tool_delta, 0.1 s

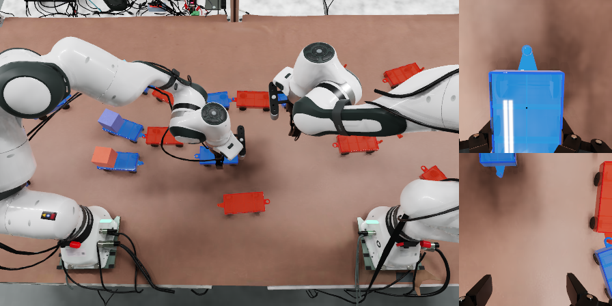R 201 866 427, -1 100 -1, -2 1 100, 89. L -48 1015 357, 1 100 -1, 2 -1 -100, 72. Camera 1041, -1 94 34, 100 1 0

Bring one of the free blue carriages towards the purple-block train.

R500500500500500500501 L498500498501500500460
